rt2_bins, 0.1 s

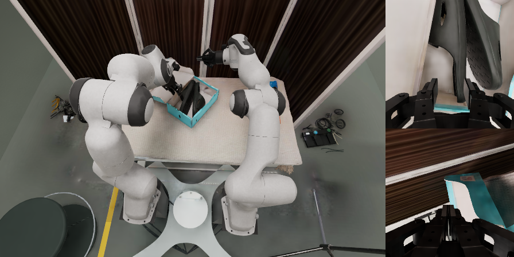R 796 28 189, 15 94 -32, -30 -26 -92, 2. L 530 141 172, 6 -31 -95, -33 -90 28, 33. Camera -184 -6 1106, 47 3 -88, 10 -99 2

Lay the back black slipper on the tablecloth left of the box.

0 128 128 128 128 128 128 255 130 122 125 132 132 129 143
